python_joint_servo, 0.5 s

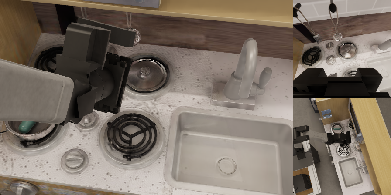R joints -9 102 47 13 -1 2, 408 -64 73, 73 -11 -67, -18 -98 -3, 31. Camera 2 -198 645, 59 9 -80, 15 -99 0
arm.servo_j([-0.165, 1.776, 0.812, 0.227, -0.012, 0.032])
arm.gripper.move(0.031)

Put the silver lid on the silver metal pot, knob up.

arm.servo_j([-0.318, 2.080, 0.795, 0.945, -0.264, -0.106])
arm.gripper.move(0.060)
